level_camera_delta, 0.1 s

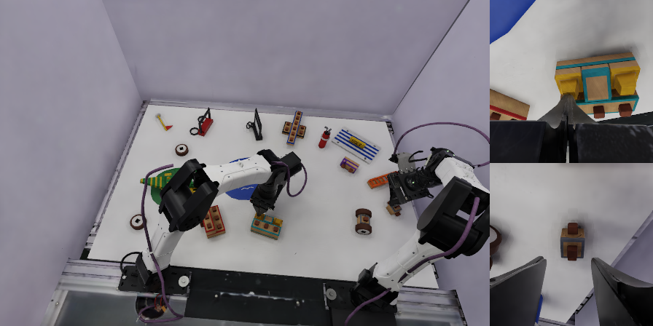R 555 810 406, -8 97 24, 96 1 29, 51. L 75 821 361, 2 100 4, 88 0 -48, 0. Camera 882, 2 83 56, 100 -3 0

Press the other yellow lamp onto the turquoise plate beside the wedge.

R500500500500500500501 L500500500500500500540
